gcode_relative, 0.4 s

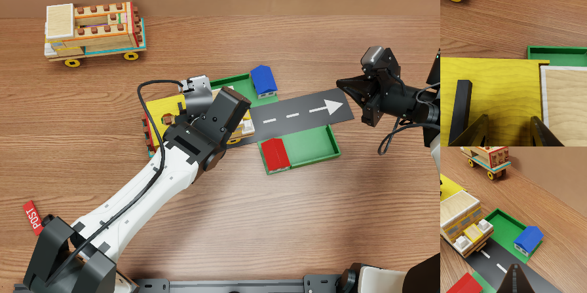R 382 -208 267, 55 71 -43, 79 -61 0, 0. L 371 75 174, 68 13 -72, 22 -97 3, 33. Camera 31 40 899, 34 -1 -94, -2 -100 0

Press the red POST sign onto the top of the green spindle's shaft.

T2 G91 G1 X-0.9 Y0.8 Z36.3 A0.4 B0.4 C0.0 S33.5
